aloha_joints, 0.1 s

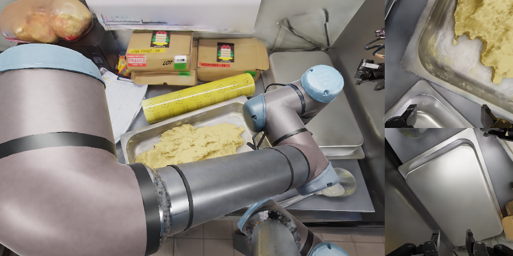R joints 51 -115 121 -124 -83 -13, 434 -431 338, 44 -20 -88, 41 91 0, 40. L joints 22 -65 93 -124 -87 -24, 378 -265 131, 9 -9 -99, 68 73 0, 88. Camera 81 2 769, 43 4 -90, 4 -100 -3
[0.378, -1.136, 1.619, -2.163, -1.522, -0.426, 1.00, 0.883, -2.004, 2.114, -2.165, -1.441, -0.227, 0.45]

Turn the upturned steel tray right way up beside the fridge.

[0.342, -1.038, 1.540, -2.190, -1.518, -0.372, 1.00, 0.883, -2.004, 2.114, -2.165, -1.441, -0.227, 0.46]
